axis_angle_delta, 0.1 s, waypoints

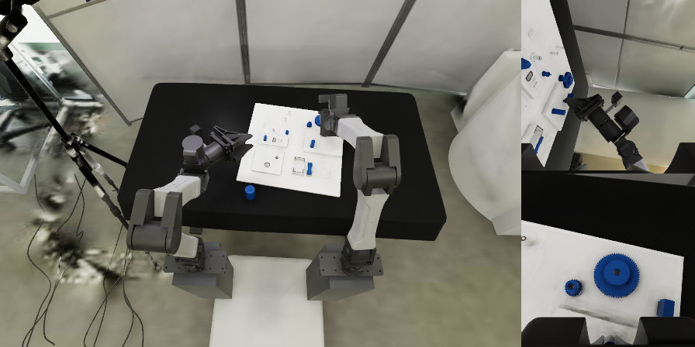R 497 -206 37, 64 6 -77, 9 -100 -1, 10. L 340 78 202, 70 -71 -10, 15 0 99, 44. Camera -175 28 955, 47 2 -88, 2 -100 -1

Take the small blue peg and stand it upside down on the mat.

right position: 0.0 0.0 1.2; rotation: -0.84 -0.35 -0.42 0.5; gripper: 0.0
left position: 0.0 0.0 0.0; rotation: -0.74 -0.35 0.57 0.7; gripper: 4.3
